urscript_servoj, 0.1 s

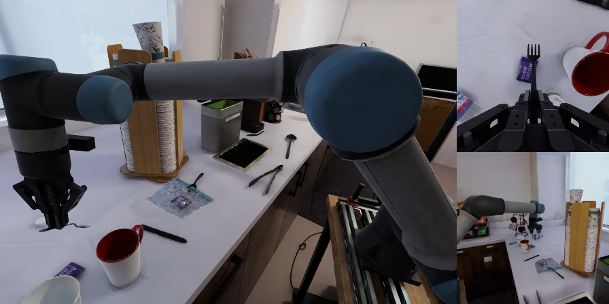R joints -169 -44 52 -97 -80 87, 741 326 175, -4 17 -98, -97 -24 0, 9. Camera 339 538 536, 23 -84 -48, -95 -30 8
servoj([-2.9466, -0.7756, 0.9112, -1.6966, -1.3974, 1.5248])
rq_move(227)

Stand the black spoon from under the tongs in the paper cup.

servoj([-2.9382, -0.8970, 1.0613, -1.7124, -1.0515, 1.5276])
rq_move(255)
